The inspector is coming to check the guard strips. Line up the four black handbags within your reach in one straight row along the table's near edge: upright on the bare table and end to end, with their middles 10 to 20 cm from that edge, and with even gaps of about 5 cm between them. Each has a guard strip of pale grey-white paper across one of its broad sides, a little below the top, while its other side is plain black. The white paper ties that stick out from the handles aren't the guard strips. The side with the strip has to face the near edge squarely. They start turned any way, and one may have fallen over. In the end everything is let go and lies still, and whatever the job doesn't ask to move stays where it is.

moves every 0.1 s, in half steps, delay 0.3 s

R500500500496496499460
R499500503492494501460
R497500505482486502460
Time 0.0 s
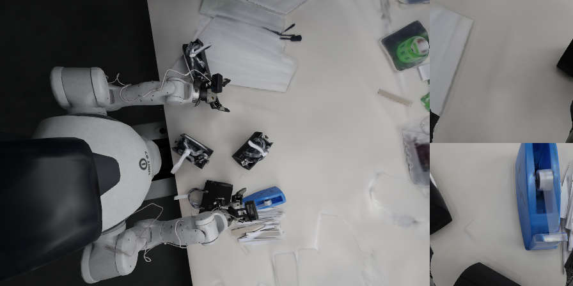C588 R543709192578558524528502404121e424703157 L521704310596526499500499400120e382694306

R496498508472478503466
R496496506461470503478
R496494508454464503490
R494494508453460503500
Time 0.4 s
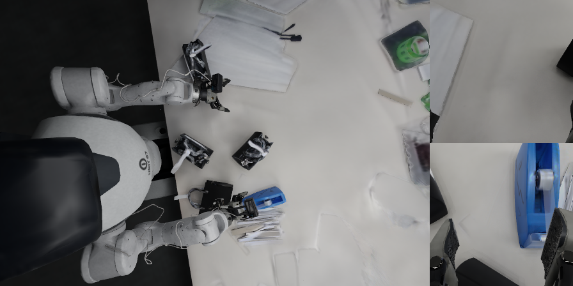C588 R542709193575562524535494407072e427702154 L521704310596526499500499400120e382694306

R493494511451458506500
R492494509454456507500e570456445
R492494509456456507500e572448444
R490496501454454507500
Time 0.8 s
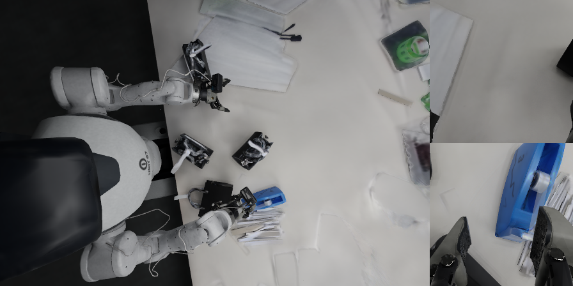C588 R540709194566572521559468426056e437697145 L521704310596526499500499400120e382694306

R485496507455452509500
R485496505456454508500e574416445
R484498503457452510500
R482500496457452510500
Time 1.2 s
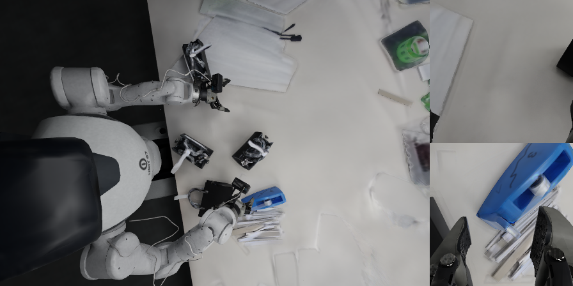C588 R537709195554582517581454463056e451687135 L521704310596526499500499400120e382694306

R480498496460450512500
R475500496462450513500
R475500494462450513500
R471502495465450514500
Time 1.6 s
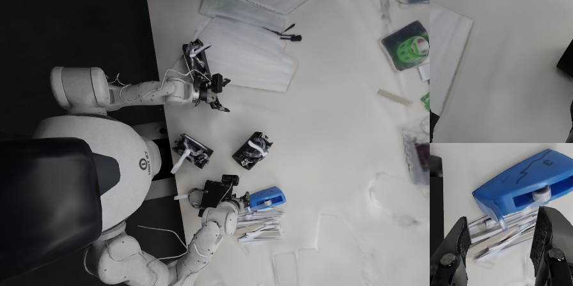C588 R532710197541591509590458508056e465670127 L521704310596526499500499400120e382694306

R471502495468450513500
R471504495473452513500
R468506498475454515500
R466508499477454514500
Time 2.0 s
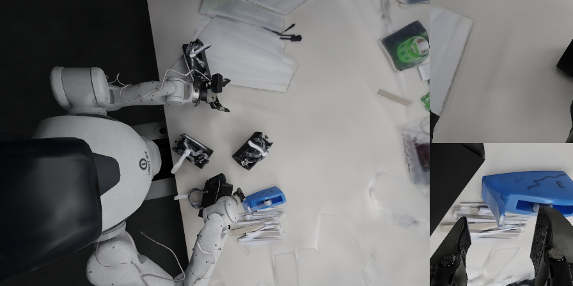C588 R525711196529596499583476550056e475652126 L521704310596526499500499400120e382694306

R469504489475452513500e541290560
R466504480473446513500e528296583
R465504472471442514500e513328595
R458506470472440516500e504372592
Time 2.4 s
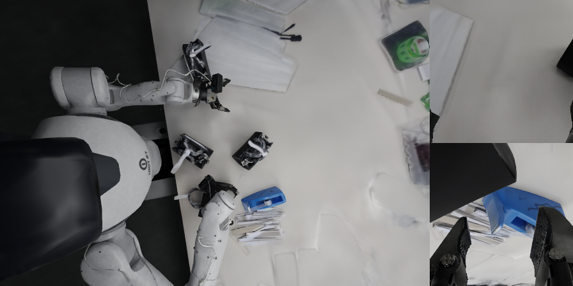C588 R517714199519598494564492577056e482633131 L521704310596526499500499400120e382694306

R456508477476442517500
R451514487481442519500
R447518493486442522500e503468554
R444518491489442523500e500462561
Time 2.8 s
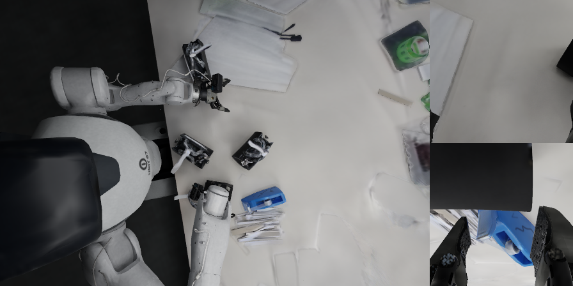C588 R508715197512598485527512596056e485604146 L521704310596526499500499400120e382694306

R447516488488442521500
R447516488491440522500
R446518491493440523500e495470571
R448518490494440521500e495478567
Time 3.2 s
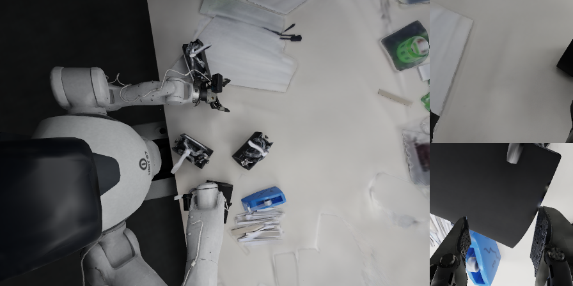C588 R498719196505598480482521596056e486597157 L521704310596526499500499400120e382694306

R449518488494440521500
R446518491497440522500
R444518491499440523500
R444520490499442523500
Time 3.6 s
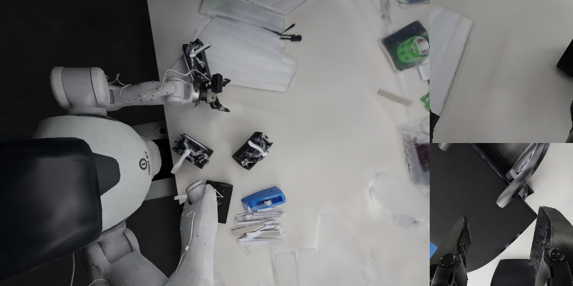C588 R487723196498597478439517578056e485593170 L521704310596526499500499400120e382694306

R446520491501444523500
R455516492502454518500
R463512491501462515500
R475510496501474510500
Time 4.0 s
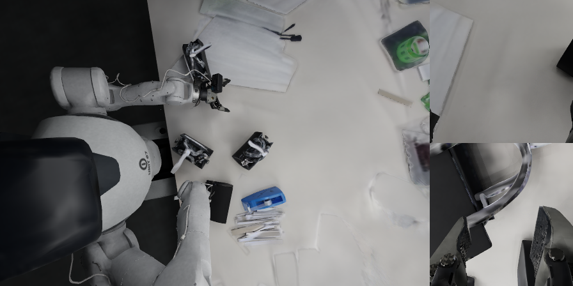C588 R476727195493597477410504544056e485593177 L521704310596526499500499400120e382694306

R484506497500486506500
R492504496501494502500
R494502496
R497500497
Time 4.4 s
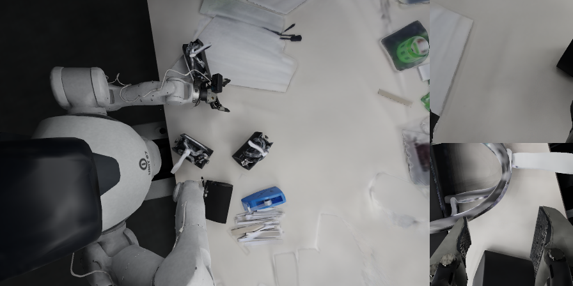C588 R470729195490597476402495521056e486594181 L521704310596526499500499400120e382694306

hold
hold
hold
R499506496
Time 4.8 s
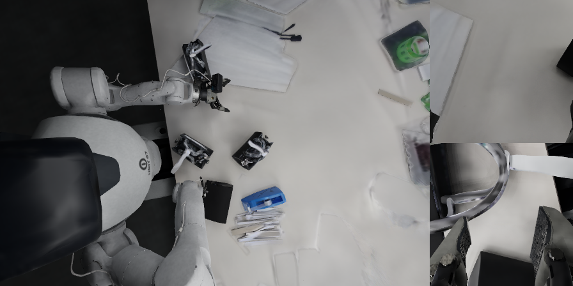C588 R469729195490597476402495520056e486594182 L521704310596526499500499400120e382694306

R498512494
R498514494
R499512496
R499512496
R499514496
R499516496
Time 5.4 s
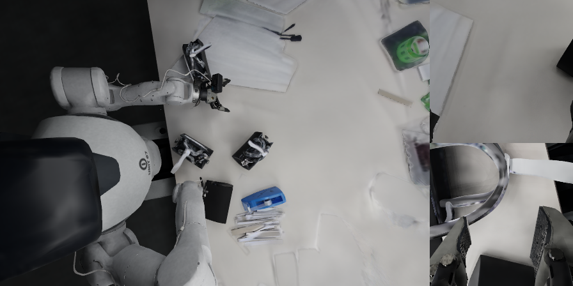C588 R469731194490597476402495520056e487595182 L521704310596526499500499400120e382694306

R499514496
R499514496
R499514496
R498516494
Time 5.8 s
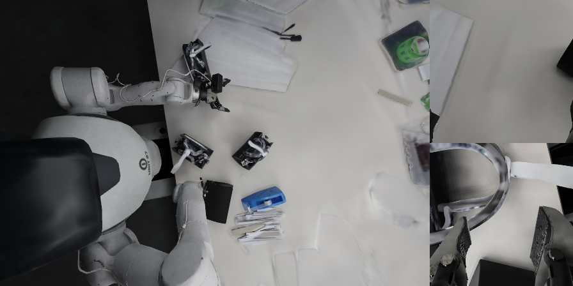C588 R469734193490597476402495520056e488598183 L521704310596526499500499400120e382694306

R498516494
R498514494
R499514496
R499514496
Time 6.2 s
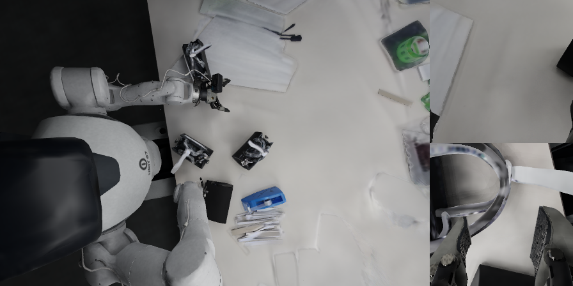C588 R469736192490597476402495520056e489600183 L521704310596526499500499400120e382694306

R497516497
R497516497
R499514496
R498514494
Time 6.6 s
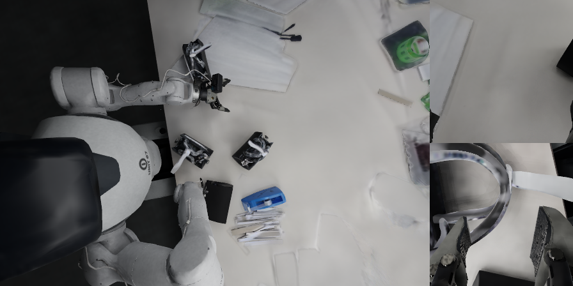C588 R469739192490597476402495520056e491603184 L521704310596526499500499400120e382694306

R498514494
R498516494
R499516496
R499514496
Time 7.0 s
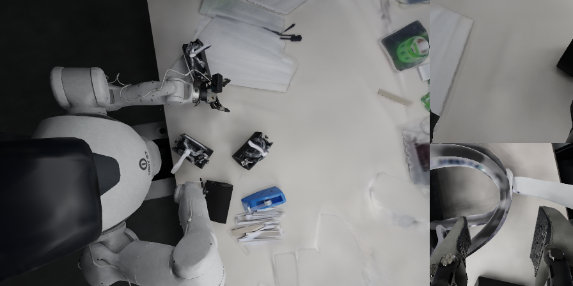C588 R468742191490597476402495520056e492605185 L521704310596526499500499400120e382694306

R499514496
R499514496
R497514497
R497514497
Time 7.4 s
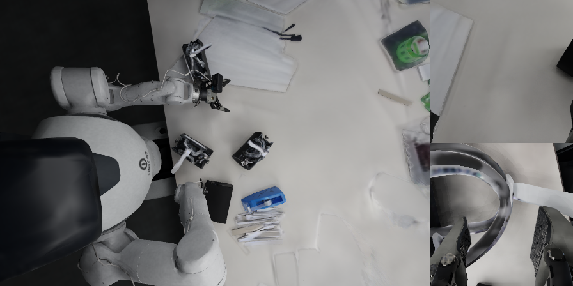C588 R468745190490597476402495520056e493608185 L521704310596526499500499400120e382694306

R499516496
R499516496
R498514494
R496514495
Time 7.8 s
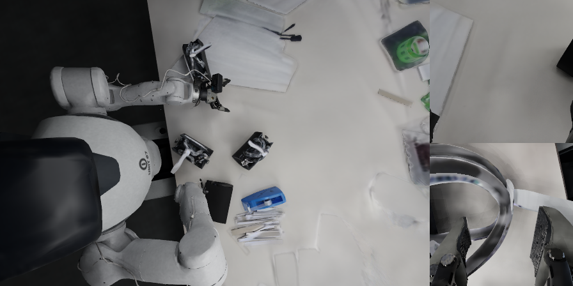C588 R468747190490597476402495520056e494611186 L521704310596526499500499400120e382694306

R497514497
R497516497
R499516496
R499514496
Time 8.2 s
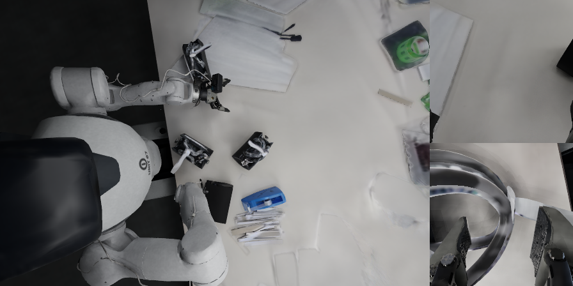C588 R467750189490597476402495520056e494613186 L521704310596526499500499400120e382694306

R499514496
R499514496
R497514497
R499510496
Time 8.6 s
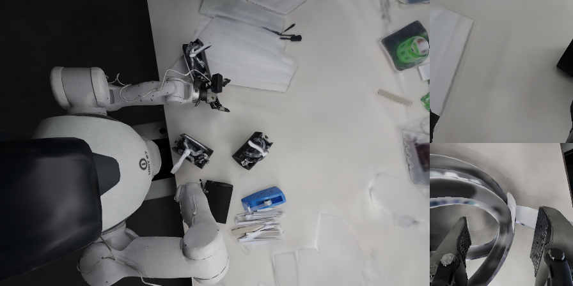C588 R467753188490597476402495520056e495616186 L521704310596526499500499400120e382694306

R499506498
hold
hold
hold
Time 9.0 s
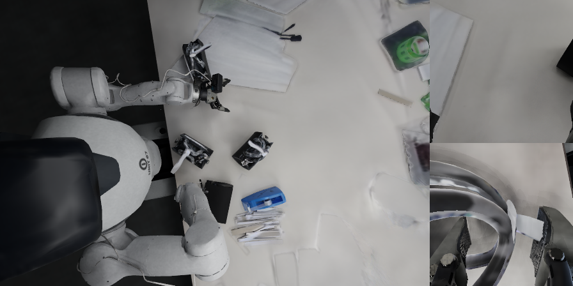C588 R467755187490597476402495520056e495618187 L521704310596526499500499400120e382694306

R498500501500500500460
R498500501500500500460
R500500500500500500460
R500500500501500502477
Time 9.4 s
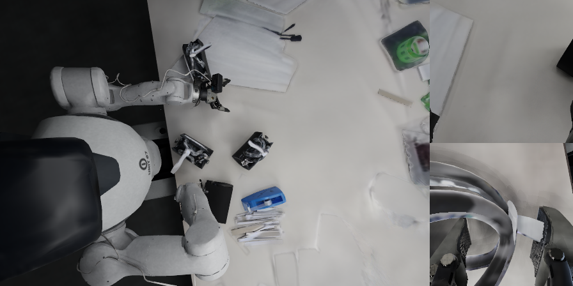C588 R467755187490597476402495520050e495619187 L521704310596526499500499400120e382694306

R502500499500500500488
R502500499500500500490
R502500499500500500490
R502500499500500500491
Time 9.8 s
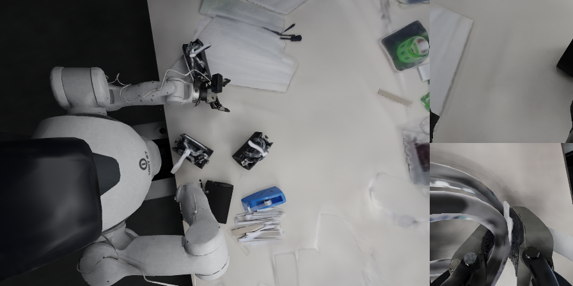C588 R467755187489597476402494520012e495619187 L521704310596526499500499400120e382694306

hold
R500492500
R500482500
R500462500
R499448503
R501456502
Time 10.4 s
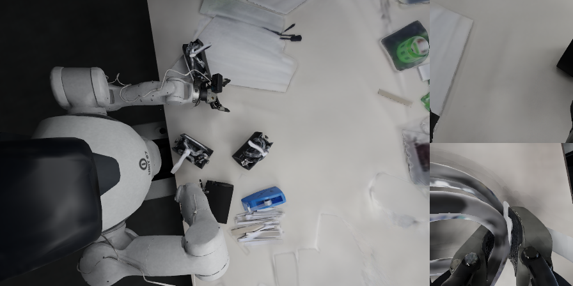C588 R467754187490597476402494519010e495617187 L521704310596526499500499400120e382694306

R503472503
R501486502
R499494503
hold
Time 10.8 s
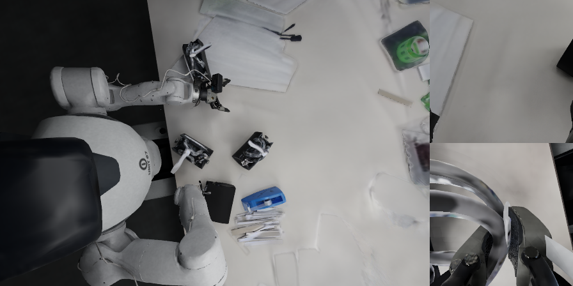C588 R467746187489596476402494519011e493610185 L521704310596526499500499400120e382694306

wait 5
R499496503501504502491
R498492507501506504491
R497482516503512508491
R498474524504516511491
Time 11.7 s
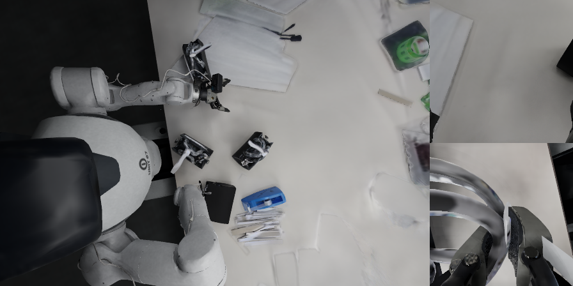C588 R467745188489597476402494520011e493608184 L521704310596526499500499400120e382694306

R499462534505524515491
R501454542508530518491
R505448545511532520491
R507444544513534519491
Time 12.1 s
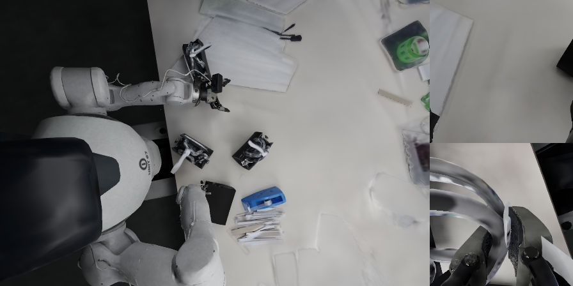C588 R465740191479596479406486530011e492605180 L521704310596526499500499400120e382694306

R510440541515534518491
R512440536515532518491
R521438531517532518491
R524436526518532517491
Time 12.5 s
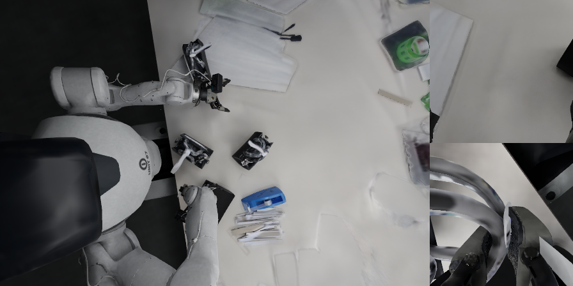C588 R463729199460592493419468549011e489600168 L521704310596526499500499400120e382694306

R532438514518532517491
R537438509520532516491
R545444502522530516491
R546450499525528517491
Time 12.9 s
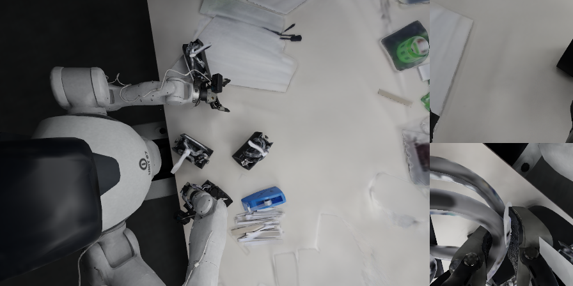C588 R466716205448584514437451561011e484596155 L521704310596526499500499400120e382694306

R549460496527528516491
R549466494529528516491
R549474494528528514491
R545480495528528514491
